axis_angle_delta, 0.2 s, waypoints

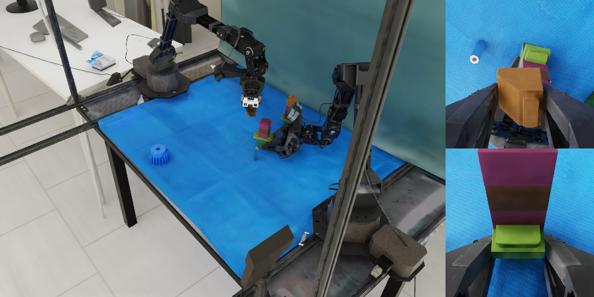R 76 -59 18, -44 79 -42, 88 48 -1, 31. L 30 -27 157, -1 0 -100, 73 68 -1, 31. Camera -711 -804 891, 48 60 -64, 78 -63 0

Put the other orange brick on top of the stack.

right position: 0.0 0.0 0.0; gripper: 1.6
left position: 1.7 -1.9 0.3; rotation: -0.11 0.01 -0.99 5.9; gripper: 1.6
